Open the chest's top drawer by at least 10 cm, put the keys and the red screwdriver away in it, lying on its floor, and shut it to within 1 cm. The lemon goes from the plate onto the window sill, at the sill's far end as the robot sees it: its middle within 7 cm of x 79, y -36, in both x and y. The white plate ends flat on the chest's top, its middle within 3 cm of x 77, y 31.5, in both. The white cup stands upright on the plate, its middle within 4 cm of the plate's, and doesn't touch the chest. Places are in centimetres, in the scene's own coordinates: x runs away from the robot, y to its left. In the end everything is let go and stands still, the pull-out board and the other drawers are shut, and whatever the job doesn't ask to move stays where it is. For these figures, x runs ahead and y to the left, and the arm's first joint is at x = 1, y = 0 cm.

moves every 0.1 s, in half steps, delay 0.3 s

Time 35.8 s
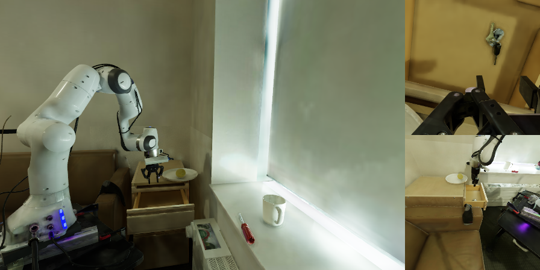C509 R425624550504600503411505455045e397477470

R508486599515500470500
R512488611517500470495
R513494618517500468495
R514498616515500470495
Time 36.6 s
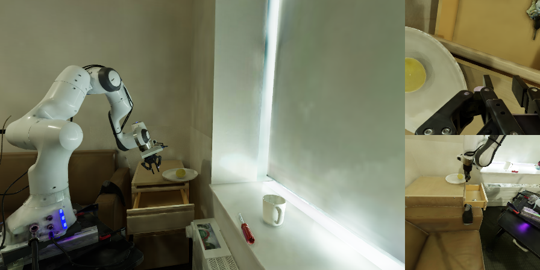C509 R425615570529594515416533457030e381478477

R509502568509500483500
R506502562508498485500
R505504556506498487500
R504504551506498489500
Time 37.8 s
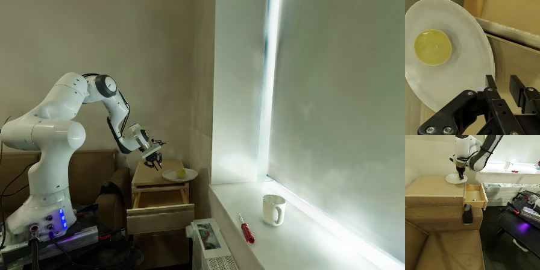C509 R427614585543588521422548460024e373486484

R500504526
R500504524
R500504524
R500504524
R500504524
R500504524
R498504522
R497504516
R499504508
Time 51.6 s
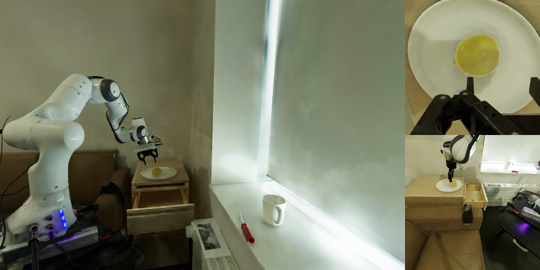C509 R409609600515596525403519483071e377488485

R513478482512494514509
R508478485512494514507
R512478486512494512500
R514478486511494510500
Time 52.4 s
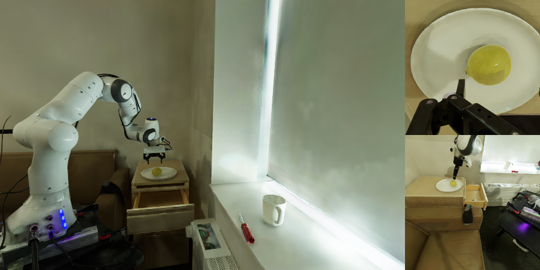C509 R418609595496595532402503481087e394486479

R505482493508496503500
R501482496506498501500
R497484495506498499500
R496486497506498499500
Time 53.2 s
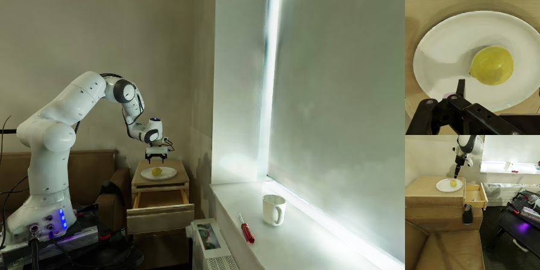C509 R420608594492594534402499480087e398486477

R501484496507498497500
R501484496507498497500
R500484498507498497500
R501486496
R501486494
R501488494
R501490494
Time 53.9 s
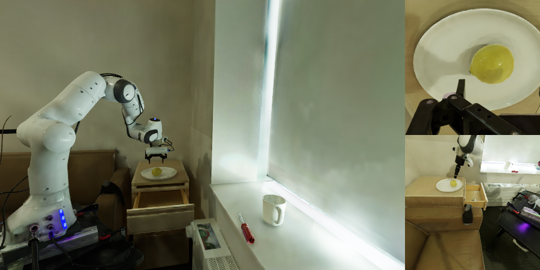C509 R419608594492593536402500479087e398486477

R499490496
R499490496
R499492496
R500492498
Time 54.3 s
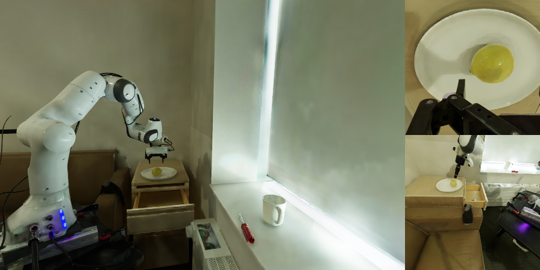C509 R420607594492593536402500479087e398485476

R500494498
R500494498
R500494498
R500494498
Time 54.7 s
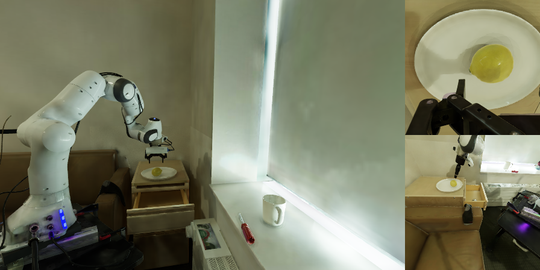C509 R420607594492593536402500479087e398485476

R500494498
R500494500
R500494500
R498496500
R498496500
R498498498
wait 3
R501512508e503512507
R498546526e510544526
R495592546e517586547
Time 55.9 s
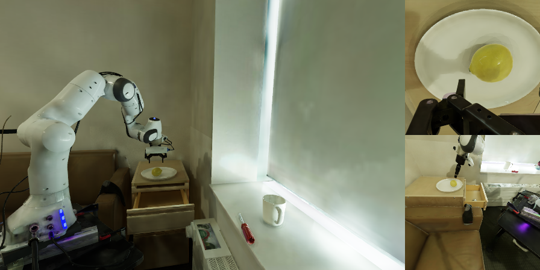C509 R419606594492593537402500479087e398485476

R494636562e522628564
R494660572e521654572
R497646566e514644565
R501602557e506610548
R507558546
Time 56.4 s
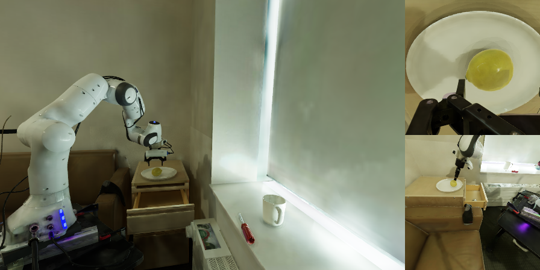C509 R418615595491593536403499477087e400490479

R508526536
R507512530
R504510523
R501514518
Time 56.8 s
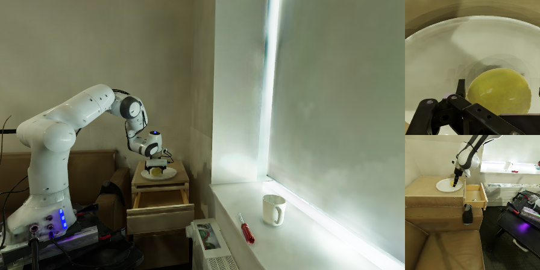C509 R417629600491593537403499477087e402503484

R501518516
R500518514
R502518514
R502520514
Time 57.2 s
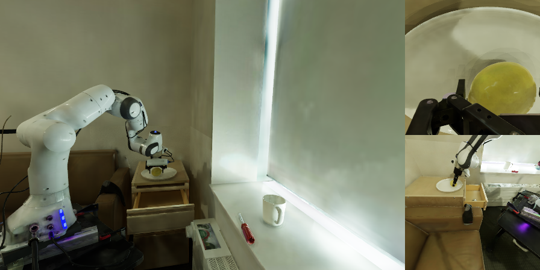C509 R418628601491592538403499478087e402503485

R502520514
R502520514
R502520514
R502520514
R502518512
R502514511
R505506507
R506500503
R506498501
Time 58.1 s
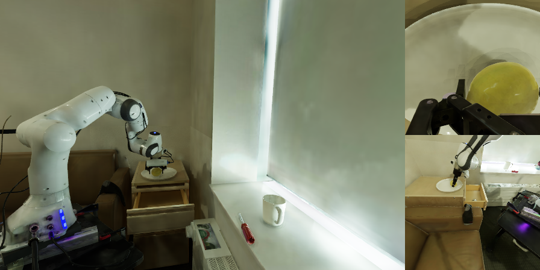C509 R417630602492592538402500478087e402505485

R506498499
R507500497
R505500497
R505500497
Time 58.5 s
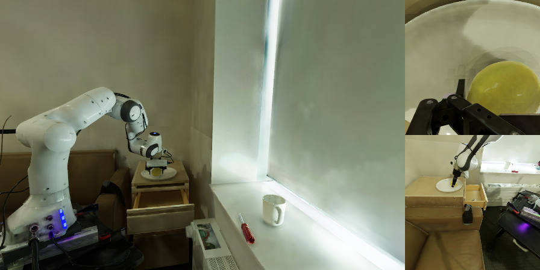C509 R417630603492592538402500479087e401507486

R505500497
R505500497
R505500497
R503500496
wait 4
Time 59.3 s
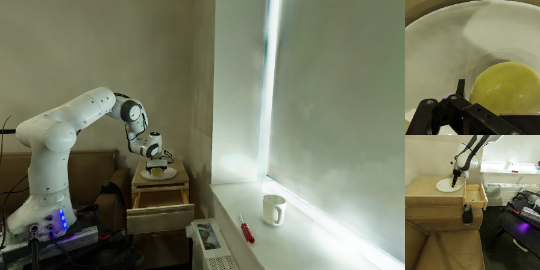C509 R418631603492592537402500479087e401507486

R500498498498500500460
R500498498498500500460
R500498498498500500460
R500498498500500500460
R499500496500500500460
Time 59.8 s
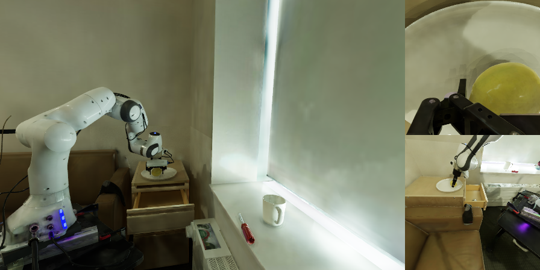C509 R418631603492593537402500479080e401507486

R499500496500500500460
R499500496500500500460
hold
hold
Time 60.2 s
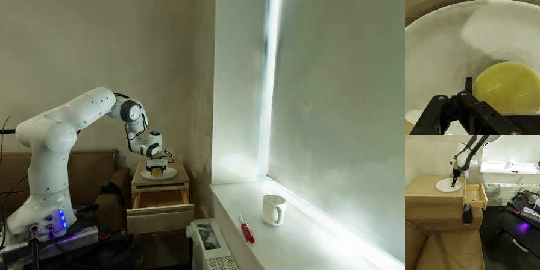C509 R418630603492593537402500479072e401506486

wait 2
R499476496
R499452494
R496422477
R490396460
R484378437
R479372418
R480400426
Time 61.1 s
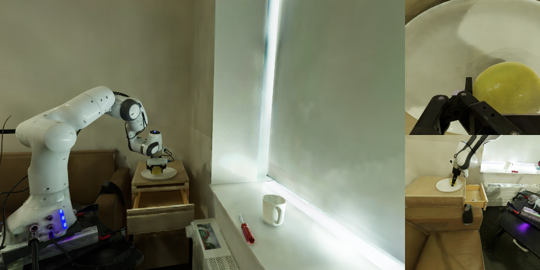C509 R418627604493593537402501479072e401504485

R481432440
R484462459
R486480473
R488486484
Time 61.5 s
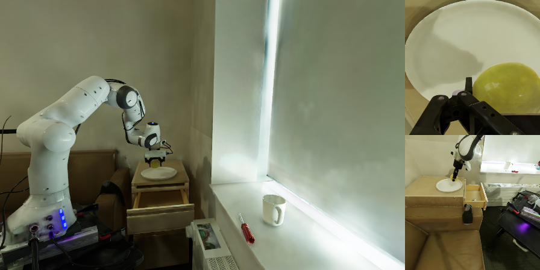C509 R417613598494593537402502479072e399491480

R491484491
R493480493
R495480495
R497484495
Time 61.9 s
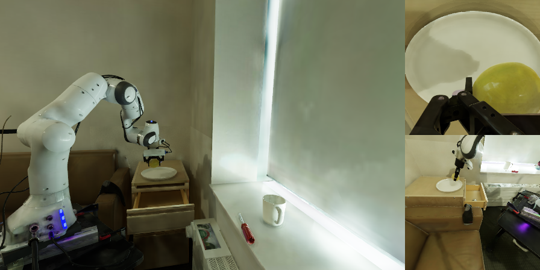C509 R416611594494593536402502478072e399487478

R496488497
R496492499
R498494500
R500494500
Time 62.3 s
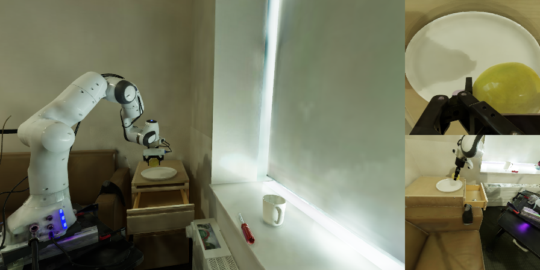C509 R416610594493593536402501479072e399486477

R500496500
R500494502
R500494502
R500494502
R500494502
R500496502
R500496502
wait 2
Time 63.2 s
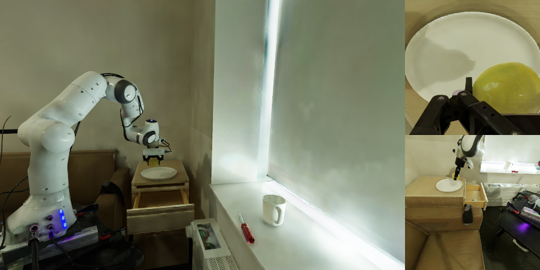C509 R415609593493593536402500480072e399486476

hold
R539498484500508500490e509496491
R641496440498536500490e531486471
R777488362494574499490e556470440
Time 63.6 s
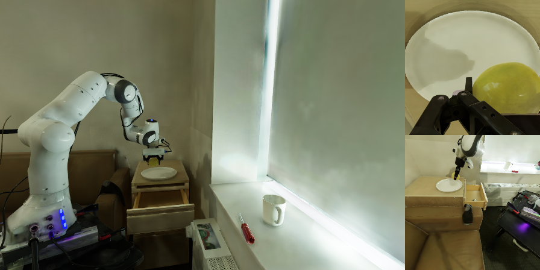C509 R415609593492593536402500479072e400485476

R752490372494566497490e549474445
R825478295496594497490e561462421
R713482350498570498490e536470443
R769472266500598498490e539460421
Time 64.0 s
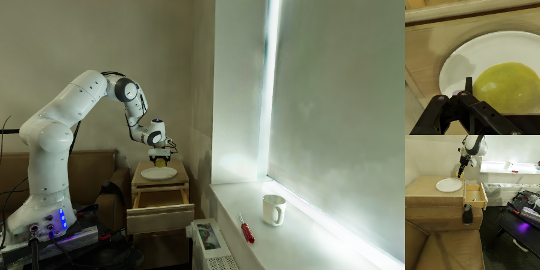C509 R436609584499593536400500497071e404484472

R679476330502572498490e521470445
R730466239502598498490e527460419
R654472310504572499490e515470442
R678464241505590497490e516464424
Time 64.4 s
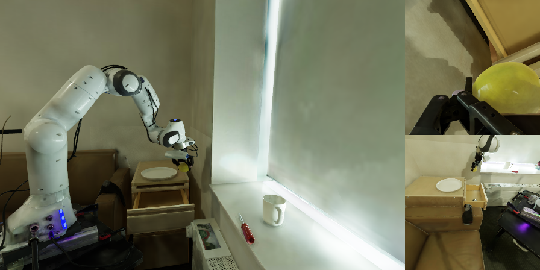C509 R479606555514594531407501537071e412479461

R612472322507564497490e508474449
R610468293507572497490e505472442
R580472333507560497490e501478454
R550480391505542497490e499484471
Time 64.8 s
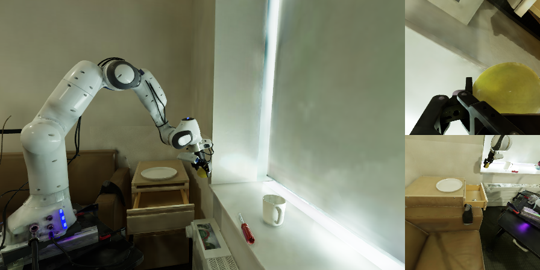C509 R509602519526594523430502571071e416475450

R522488449505522497490
R505494497503510496490
R497498516503506496490
R499498516
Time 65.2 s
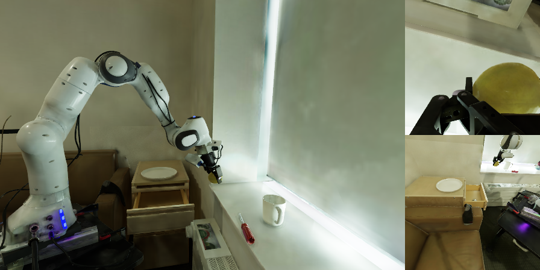C509 R522599492532593517452501588071e418472443

R502498514
R502496512
R504496513
R504496513
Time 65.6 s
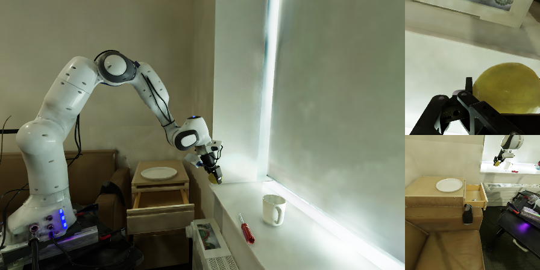C509 R521599491532593517454500589071e417471442

R504496513
R504496513
R504496513
R502498511
R503500507
hold
R505502495
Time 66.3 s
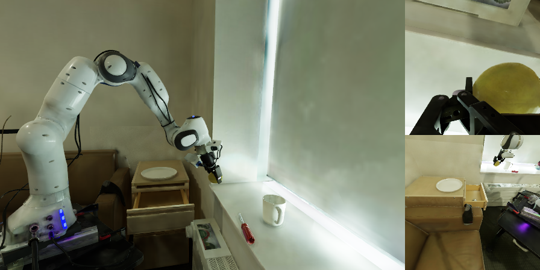C509 R521598493533593517455499589071e417471442

R505502493
R505502495
R505502495
R505502495
R505502495
R505502497
R505502497
R503502496
R502502498
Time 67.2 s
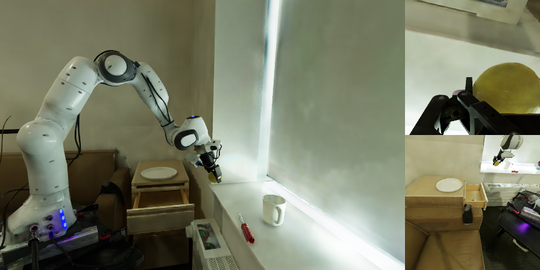C509 R521598494533593517455499589071e417471443

R502502498
R508504501e506506501
R523508508e515516506
R547514520e530534513
R576524532e547556522
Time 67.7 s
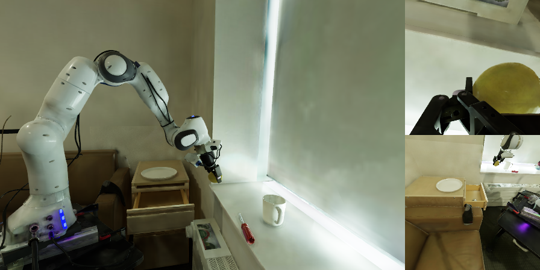C509 R521598493533593517455500589071e417471443

R602538547e566582531
R619556556e579608537
R630568559e587628540
R634578562e587646540
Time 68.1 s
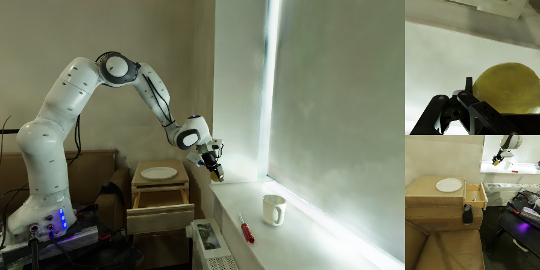C509 R525597496535592517455500589071e419474444

R632582560e583656538
R625584555e576664532
R612584548e567664527
R599578540e555658521
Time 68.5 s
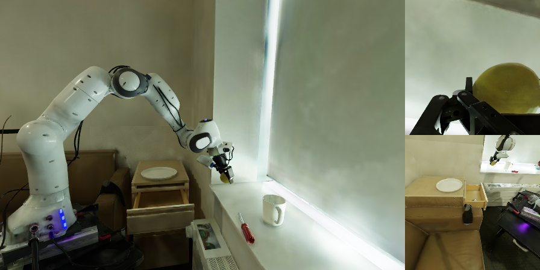C509 R539603503535592517455500589071e427486448

R584572532e544646515
R568560521e535626510
R553548513e526600504
R538534504e518574501
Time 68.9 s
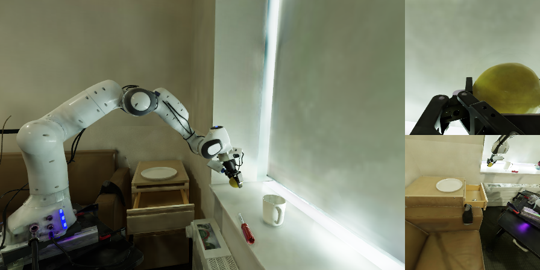C509 R552611510534592517455500589071e435502452

R526526500
R519520495
R513518492
R510518489
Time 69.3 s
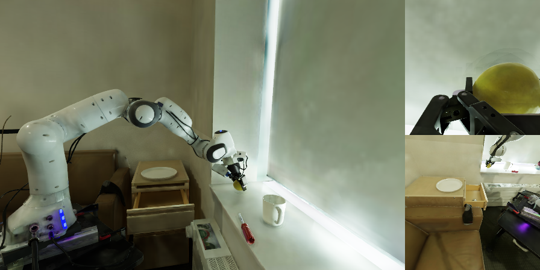C509 R557616513535592517455500589071e438512453

R508520489
R508520489
R508520489
R508520489
